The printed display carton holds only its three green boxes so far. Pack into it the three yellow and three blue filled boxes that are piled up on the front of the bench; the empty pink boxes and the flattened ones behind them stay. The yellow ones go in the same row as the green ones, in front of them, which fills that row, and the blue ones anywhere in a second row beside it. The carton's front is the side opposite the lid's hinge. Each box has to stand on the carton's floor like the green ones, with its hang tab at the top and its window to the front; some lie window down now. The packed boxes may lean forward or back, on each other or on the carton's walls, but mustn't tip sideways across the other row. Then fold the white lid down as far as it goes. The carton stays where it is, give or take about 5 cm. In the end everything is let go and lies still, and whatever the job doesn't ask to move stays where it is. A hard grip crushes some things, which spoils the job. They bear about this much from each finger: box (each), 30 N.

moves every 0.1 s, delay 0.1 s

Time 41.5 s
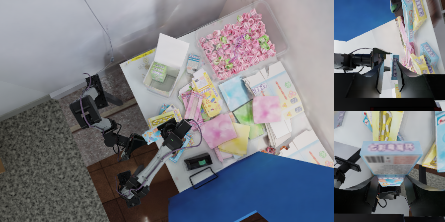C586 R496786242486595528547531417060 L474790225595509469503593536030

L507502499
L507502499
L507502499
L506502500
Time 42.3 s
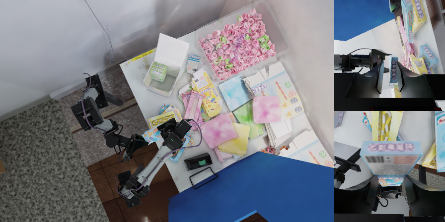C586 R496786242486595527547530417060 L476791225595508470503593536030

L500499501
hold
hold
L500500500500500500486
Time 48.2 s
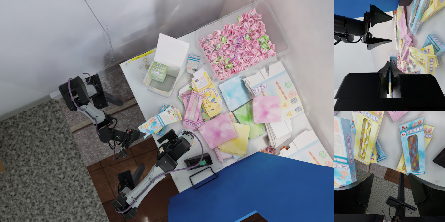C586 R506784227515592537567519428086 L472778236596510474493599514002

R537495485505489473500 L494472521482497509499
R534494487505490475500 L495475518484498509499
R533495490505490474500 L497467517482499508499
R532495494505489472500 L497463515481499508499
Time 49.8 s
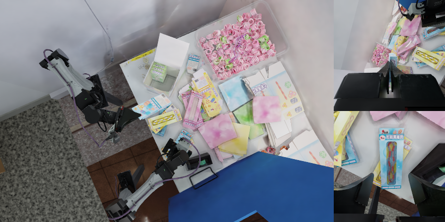C586 R517799216534583544584494447086 L471737259597514478476583449002

R505490503502500496500 L495469525481499507499
R503491502502500497500 L496470527479499508499
R502494500 L498473529478499510499
R501496500 L497479523482499509499
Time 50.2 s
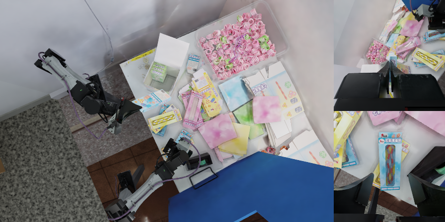C586 R519797217536581546585492447086 L473728269597518481474570434002

L497480521481500509499
L498485521481501510499
L498486522482500509499
L497482524480500509499
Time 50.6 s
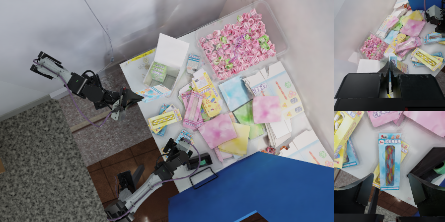C586 R519796217537581547585492447086 L476722279596522484474557422002

L496481523479501509499
L497483522481501508499
L496486521480502509499
L496489521479503510499
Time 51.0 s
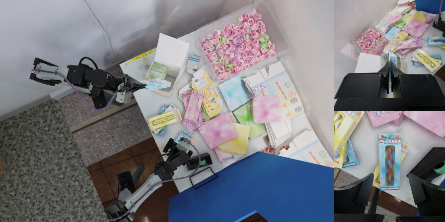C586 R519796217537581547585492447086 L479717291595527487476543413002

L496488519480502508499
L495490515481502508499
L493492510482504507499
L493490512483503506499
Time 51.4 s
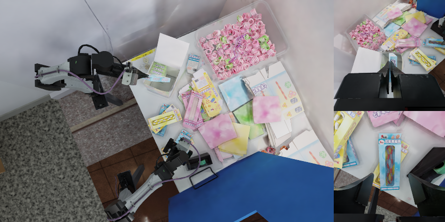C586 R519796217537581547585492447086 L482716302593533487477527407002

L493491509485502505499
L491492500487503504499
L492492496490504503499
L493493497492503502499
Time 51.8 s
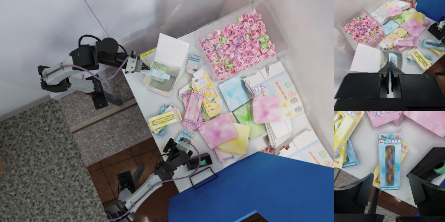C586 R519796217537581547585492447086 L484715308592537484477516404002

L495493499493502501499
L495494499494502501499
L495493500494501501499
L495492500495501500499
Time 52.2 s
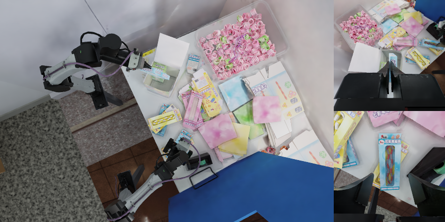C586 R519796217537581547585492447086 L485716310591538483476513404002

L495491500495501500499
L494491497495501499499
L493490495496502499499
L491490494496502499499
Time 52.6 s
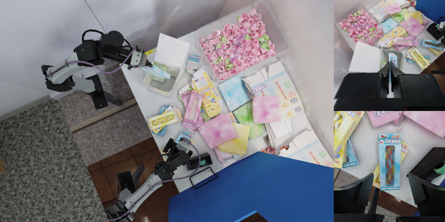C586 R519796217537581547585492447086 L486716311590539482476511403002

L491490494496501499499
L491490494497501499499
L491490494497501499499
L492491495497501499499
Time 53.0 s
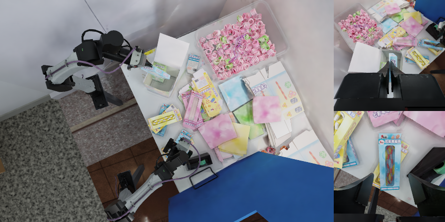C586 R519796217537581547585492447086 L486716311590539481476510404002

L494494496
L496497497
L497498498
L497497499
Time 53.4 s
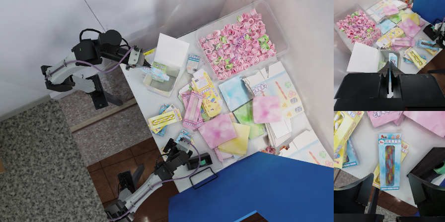C586 R519796217537581547585492447086 L485715310590539480475508403002

L498497500
L498497500
L498497500
L498497500
L499498500
hold
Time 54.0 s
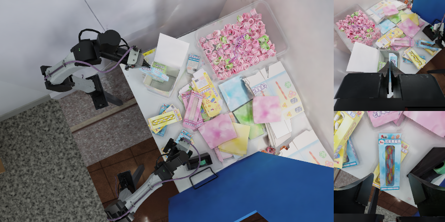C586 R519796217537581547585492447086 L484714310590538480475508403002

hold
L502501501
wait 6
L509511503499500503499
L517521506498500506499
L523535504497501510499
L526546501496502514499
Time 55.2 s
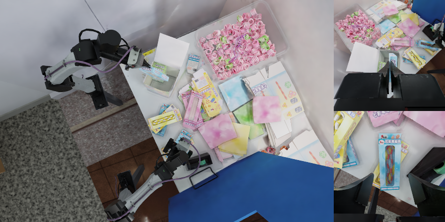C586 R519796217537581547585492447086 L485715310590539479475507403002

L520540499496502512499
L518540498497502512499
L517542497497502512499
L523542492500508513499
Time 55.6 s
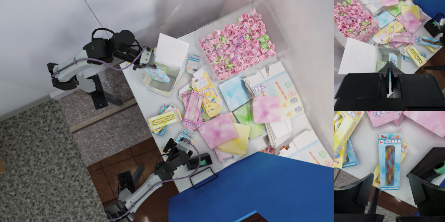C586 R519796217537581547585492447086 L490724312585547478474501403002

L527541488504514514499
L521531489504513511499
L514523488505513509499
L507518487504513509499
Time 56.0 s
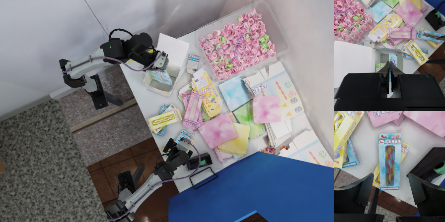C586 R519796217537581547585492447086 L499735311578556473467499405002

L509516485504513508499
L509522486503512509499
L504524487502510510499
L502521490501509509499
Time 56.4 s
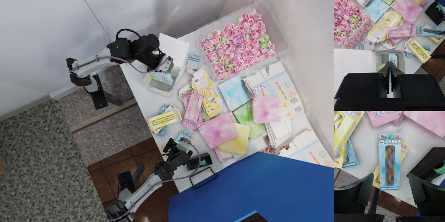C586 R519796217537581547585492447086 L502737309574560469460502408002

L503517491501507508499
L503517492501507508499
L504518492501506508499
L503520492501506509499
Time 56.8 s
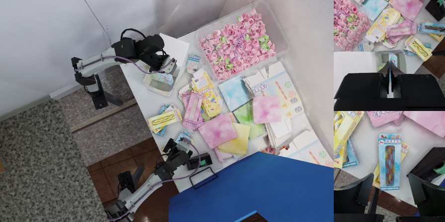C586 R519796217537581547585492447086 L504738309571563468457503410002

L501518492500506508499
L499516493500505507499
L497514493500504506499
L497513492500504506499
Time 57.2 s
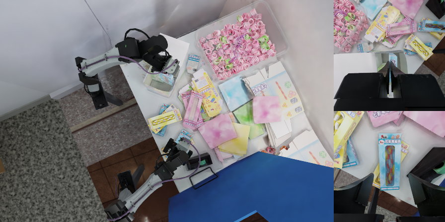C586 R519796217537581547585492447086 L506740309569565467455502411002

L497513492500504506499
L497512492500504505499
L498512494499503505499
L499509496499502504499
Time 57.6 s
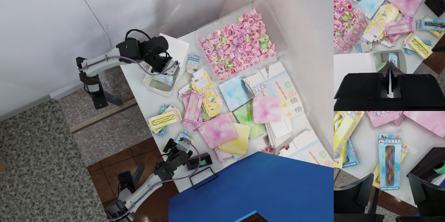C586 R519796217537581547585492447086 L505741308566567466454501411002

L499506498
L500502498
L500498498
L500496498
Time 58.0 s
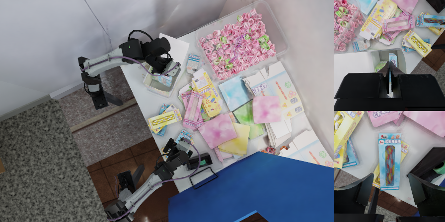C586 R519796217537581547585492447086 L505744308563569465453499412002

L500496499
L500497500
L500497500
hold
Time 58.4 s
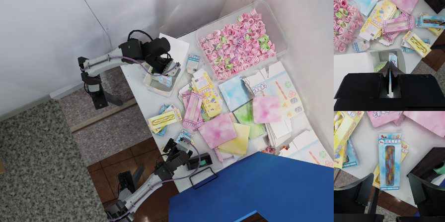C586 R519796217537581547585492447086 L505743307564569465452499412002

hold
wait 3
L503500494500501499499
L505500488500503499499
L507500495500501499499
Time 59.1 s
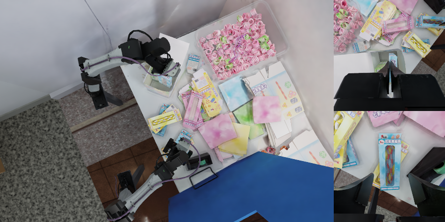C586 R519796217537581547585492447086 L505743306563568464451499413002

L509499506501499498499
L510501515501497498499
L511503516500496499499
L514501521501495497499
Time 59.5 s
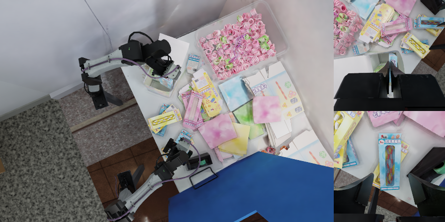C586 R519796217537581547585492447086 L506742305564568463450500414002

L517499524501495496499
L517498523502495495499
L515498518501496495499
L513499517501497495499
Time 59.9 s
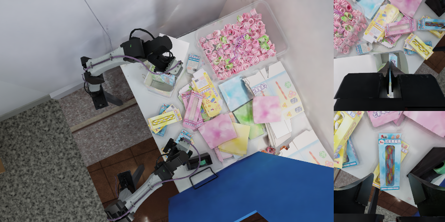C586 R519796217537581547585492447086 L508742309566567466453501412002

L514498517501496495499
L514498519501496495499
L515499519501496496499
L514499517501497496499
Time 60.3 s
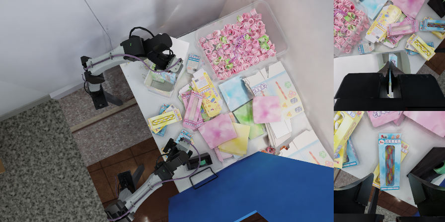C586 R519796217537581547585492447086 L509742311567566467454502411002

L511501515501497498499
L507504515500497499499
L506503513500497499499
L506503512
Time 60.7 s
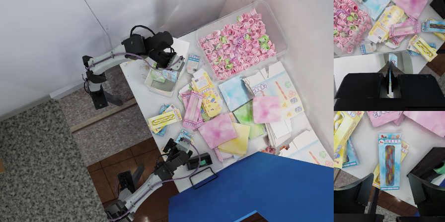C586 R519796217537581547585492447086 L510742313568566468456502410002

L506503510
L506503509
L506503509
L506503509
L506503508
L505502505
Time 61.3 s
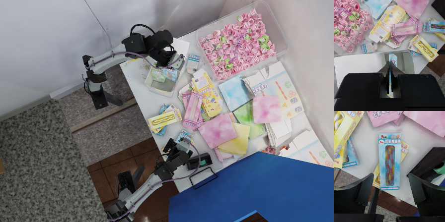C586 R519796217537581547585492447086 L511742315569566469457502410002

L503501503
hold
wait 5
R499507500497500504500 L503515504501497501499
R499515499494500507500 L504530508501493502499
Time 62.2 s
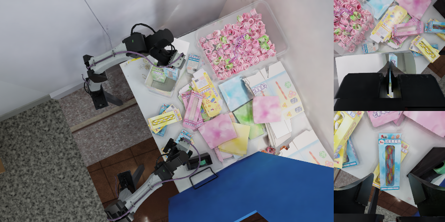C586 R519796217537581546585492447086 L512743316569565469458502409002

R499518499493500508500 L502531508501492502499
R496530500491499510500 L500523508502491500499
R492537500490499512500 L500512507504492497499
R493538501490499513500 L498516506503492497499
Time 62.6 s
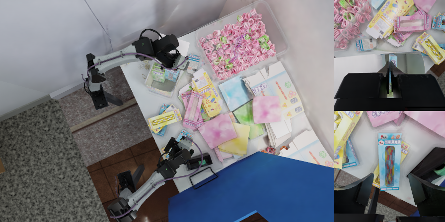C586 R520798218533584544585494447086 L514760318565570471462498408002

R494530501492499510500 L498507505503494497499
R493529501493499509500 L499512502503494498499
R493531500493499509500 L500516500503494498499
R493529501494499508500 L498514498503495499499
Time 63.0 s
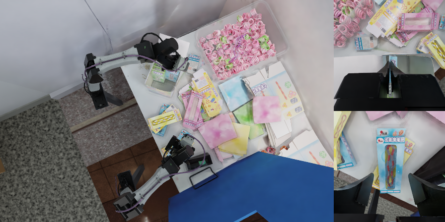C586 R520804218527588539585497448086 L515769320567570475465499406002

R495530499494499507500 L497508498502496498499
R498528498496500505500 L496502499502496498499
R499524499496500504489 L495502498502497499498
R499520499497500503489 L496502498502497500499
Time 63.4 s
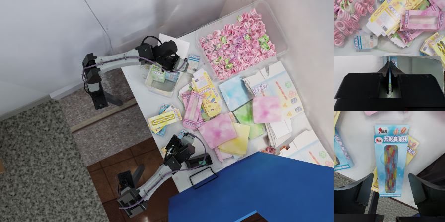C586 R520809218523591536585499448084 L515773320569569477468500405002

R500516500498500502493 L496502498502498501499
R500514500 L495502498502498501499
R500514500 L494502498503498502499
R500514500 L494502498503498502499
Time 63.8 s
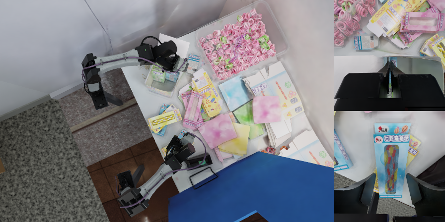C586 R520810218522591535585499448076 L516773320570568477469500405002

R500512500 L495502498502499502514
R500508500 L495502499502499502512
R500504500 L495501499501499502509
R499503500 L495499498
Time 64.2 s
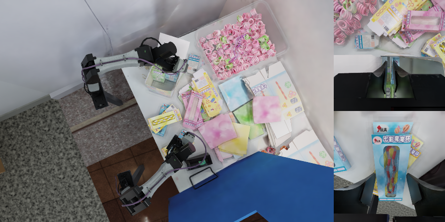C586 R520812218521592534585500448076 L516774320570569480470502405013

R498503499 L495499499
R498503499 L496499499
R497503498499500501494 L494487499498500504500
R497503498499500501494 L491475498498500506500
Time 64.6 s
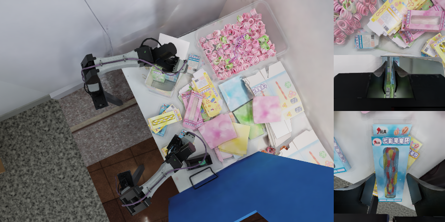C586 R521812218522591535585500448075 L515774320569569480470502405013

R497502498499500501493 L487463491492500504537
R497502499 L485461484485500502537
R498501499 L482472479481500503523
R498501499500500501492 L477472470480501502500
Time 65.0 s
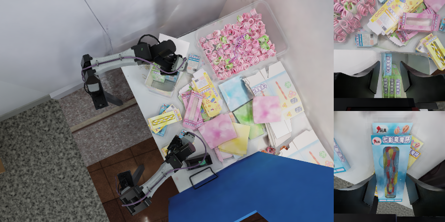C586 R520813218521592534585500448067 L512766318567571477471497404049

R499500500500500501492 L475465466481501499500
R499500500500500500495 L472462461481501498500
L477472465484501499500
R499500500500500501489 L477480464484501501500
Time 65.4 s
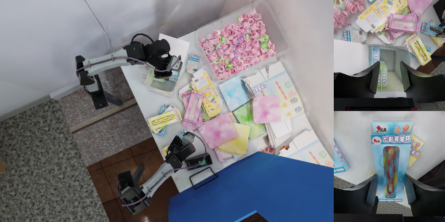C586 R520813218521592534585500448061 L505758311567568469473483405050

R499500500500500500489 L477485461483502502500
R499500500500500500491 L473484457482502503500
R499500500500500500491 L479482466485502501500
R499500500500500500491 L481476465484501498500
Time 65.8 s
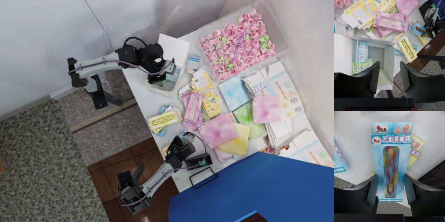C586 R520813218521592534585500448060 L497754302566565462474472407050

L481475464482501497500
L482474462482501496500
R488490499502499502490 L494476469484502495500
R476480499504499503490 L505483478486503496500
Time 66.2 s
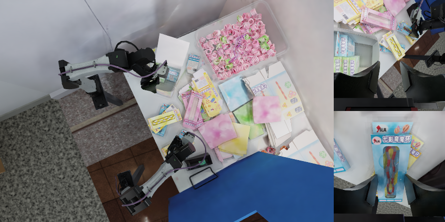C586 R520813218521592534585500448060 L490751294566562457476462410050

R471476498505499503490 L511491485488503498500
R471464504512497498490 L510496489491503499500
R477453512519496492490 L510498491493503499500
R481448523524495488490 L509499492494503499500
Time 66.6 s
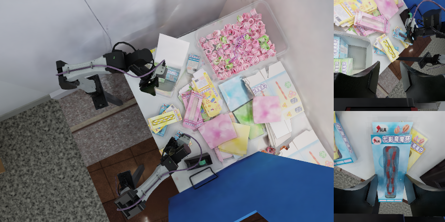C586 R512810216520591536586502449060 L490746290568556452476455414050

R487444535527494485490 L509500493495503499500
R495455535523495487490 L508500493496504499500
R498457538523496486490 L508499493496504499500
R500456540523497485490 L507499494496503499500
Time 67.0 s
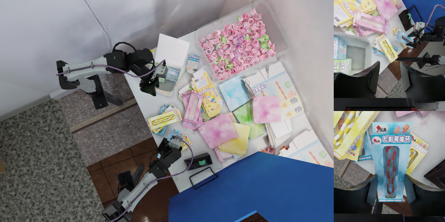C586 R506800221527581552588501453060 L490747290567555451476454415050

R501458537521498486490 L505498496497502498500
R502452541523498484490 L503496498
R502451543524499484490 L501497499
R501453540523499484490
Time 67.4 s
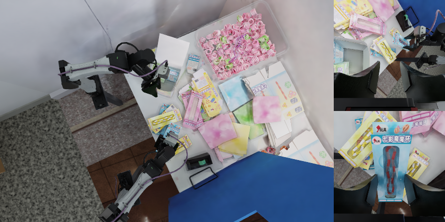C586 R504796229530572562590500456060 L492747288567553448473451417050

R500454543524499485490
R500453546525500485490
R501455544523500486490
R500453546524499486490
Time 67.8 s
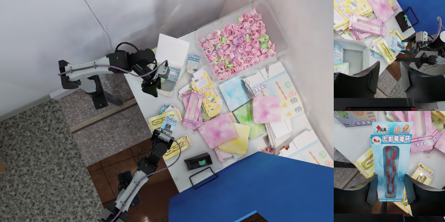C586 R499791241533558574592498460060 L492746288567552447473451417050

R500454546525499486490
R499459543523499487490
R498462541523499488490
R499461537522500488490
